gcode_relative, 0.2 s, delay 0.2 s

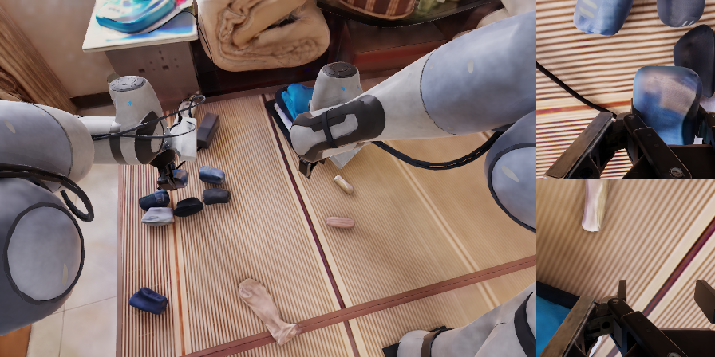R 538 -222 100, 2 0 -100, -51 86 -1, 67. L 623 191 88, -1 1 -100, -99 13 1, 48. Camera 88 59 794, 54 -16 -83, -29 -96 0

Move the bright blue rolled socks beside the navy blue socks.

T1 G91 G1 X10.1 Y27.8 Z0.6 A0.2 B-0.1 C2.7 S67.3
T2 G91 G1 X-27.2 Y5.0 Z0.0 A0.0 B0.0 C0.0 S8.1
